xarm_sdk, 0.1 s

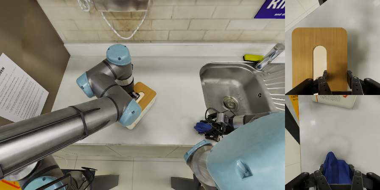R 288 -291 16, 15 53 -84, 96 -28 0, 57. L 410 84 98, 0 0 -100, 60 80 0, 47. Camera 80 -9 755, 47 3 -88, 3 -100 -2
right.set_servo_cartesian([288.1, -290.6, 15.7, 180.0, -33.4, 73.7])
right.set_gripper_position(556)
left.set_servo_cartesian([410.4, 84.0, 98.2, 179.9, 0.1, 143.3])
left.set_gripper_position(455)

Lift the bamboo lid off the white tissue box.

right.set_servo_cartesian([288.1, -290.6, 17.7, 179.9, -33.3, 73.8])
right.set_gripper_position(403)
left.set_servo_cartesian([412.2, 99.5, 98.2, 179.9, 0.1, 127.1])
left.set_gripper_position(69)
